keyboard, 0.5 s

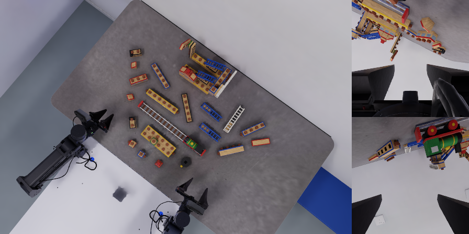R 99 1383 -144, 51 18 84, -80 -28 54, 88. L -343 1382 200, 66 31 68, -74 45 51, 51. Camera 1526, -1 99 13, 100 1 0

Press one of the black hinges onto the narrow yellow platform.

L> d19 f15 s5 k18 e2 j9 x2
